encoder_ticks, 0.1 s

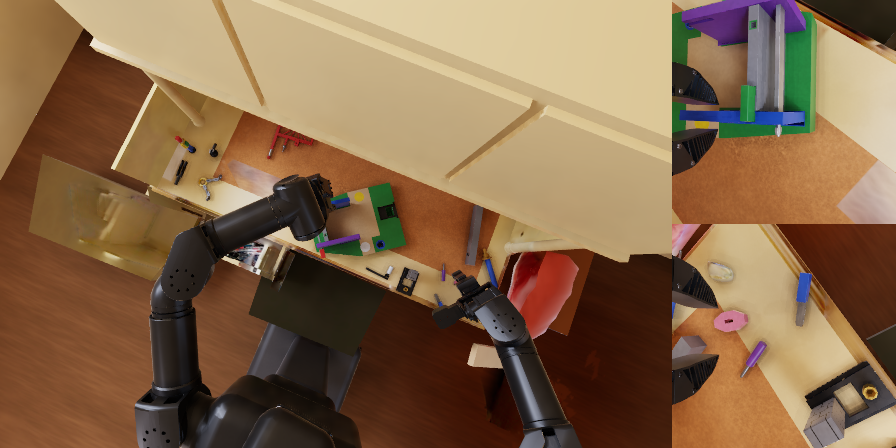R joints 48 -134 -24 -94 2 -16 45, 505 -345 82, 21 -8 -97, 58 82 5, 43. L joints -109 23 -107 -68 -103 -67 31, 577 129 135, 15 -22 -96, 81 59 -1, 23. Camera 413 46 1126, 11 4 -99, 38 -93 0
2599,525,1769,977,2066,1871,2555,43,813,2306,834,1276,872,1291,2395,23

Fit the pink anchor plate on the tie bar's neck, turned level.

2612,529,1758,986,2104,1854,2557,44,813,2306,834,1276,872,1291,2395,23
